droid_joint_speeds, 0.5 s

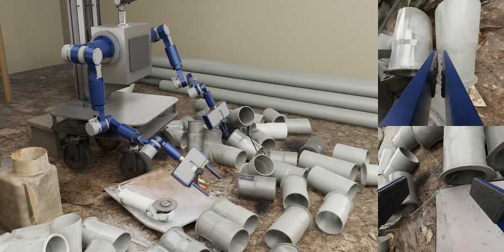R joints -92 93 107 -82 33 37 0, 581 -316 156, 76 13 -63, -34 -75 -57, 86. L joints -112 -89 154 -81 6 90 -32, 495 221 186, 39 20 -90, -42 -83 -37, 4. Camera 999 -1733 967, -33 88 -34, 94 35 0

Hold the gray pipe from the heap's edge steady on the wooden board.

[0.00, 0.00, 0.00, 0.00, 0.00, 0.00, 0.00, 0.00, 0.01, -0.01, -0.06, 0.33, 0.03, -0.26, -0.04, 0.96]
